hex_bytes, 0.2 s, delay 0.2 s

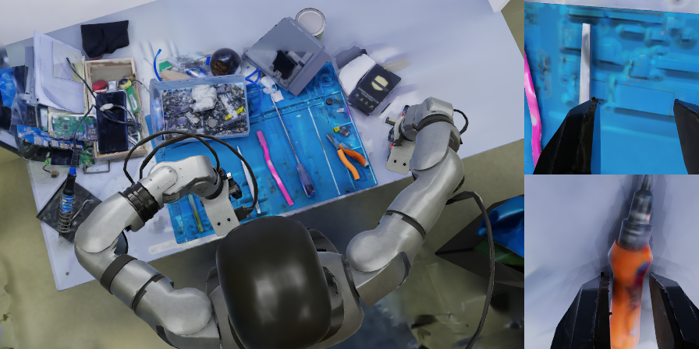R 307 1034 297, 2 100 9, -95 -1 31, 20. L -63 961 150, 25 96 -9, -91 21 -36, 38. Camera 1045, 0 98 20, 100 0 0

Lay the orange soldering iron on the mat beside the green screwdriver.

7EA7FC72E7FB7F7800E217FF9747838047EC7E4872
